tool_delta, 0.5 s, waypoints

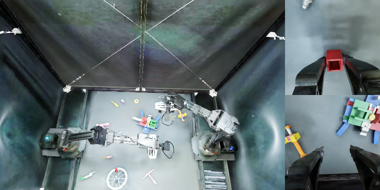R 182 1116 396, -1 99 -13, -100 -1 3, 45. L 88 1256 178, 1 100 1, -3 1 -100, 25. Camera 1269, 2 90 43, 100 -3 0

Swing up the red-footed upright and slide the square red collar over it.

R540452450501494500501 L499501464499503501475
